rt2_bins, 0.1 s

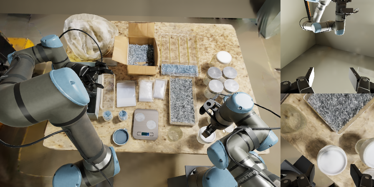R 234 -319 147, 0 0 -100, 69 -73 0, 71. L 364 156 379, -41 -85 33, 90 -43 0, 70. Camera -14 20 1003, 45 0 -89, 2 -100 1

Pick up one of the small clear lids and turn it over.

0 137 144 125 128 128 121 51 128 128 128 128 128 128 51
